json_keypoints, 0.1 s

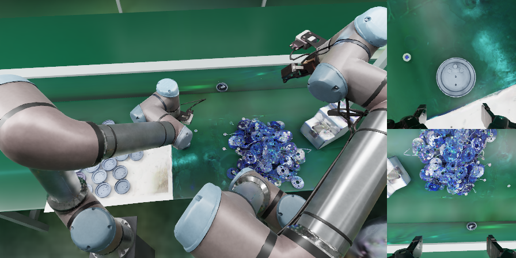R 377 -357 410, 46 4 -88, -1 100 4, 88. L 417 71 49, 0 1 -100, -93 36 1, 78. Camera -156 14 945, 56 -3 -83, -6 -100 0
{"right": {"points": [320.8, -361.5, 516.6, 377.1, -410.5, 408.4, 376.0, -303.0, 412.6]}, "left": {"points": [417.6, 70.3, 169.3, 371.3, 88.8, 49.6, 462.9, 53.4, 48.9]}}

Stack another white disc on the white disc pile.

{"left": {"points": [464.6, 160.4, 174.0, 415.6, 166.0, 54.2, 512.4, 154.3, 53.8]}}
